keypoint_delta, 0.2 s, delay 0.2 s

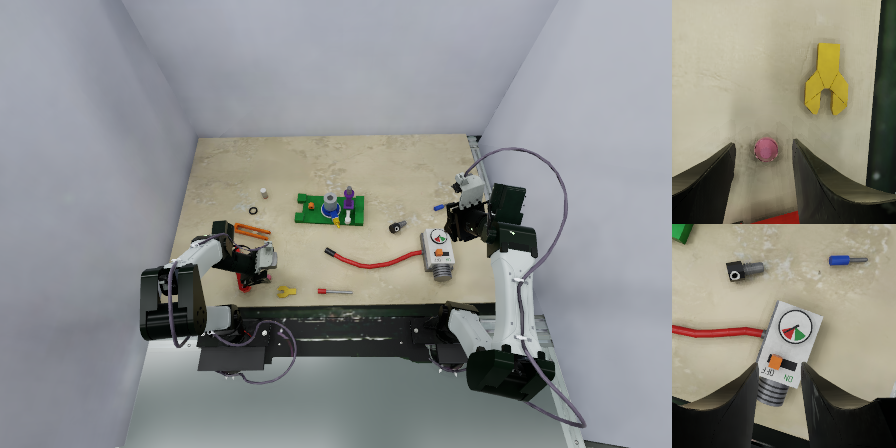R 308 750 407, -25 70 67, 93 -1 36, 31. L -219 935 334, 72 70 4, 5 0 -100, 44. Camera 966, -1 88 48, 100 1 0

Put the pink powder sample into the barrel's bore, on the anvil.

R500500500504500501496500498 L500505501497503493497505502
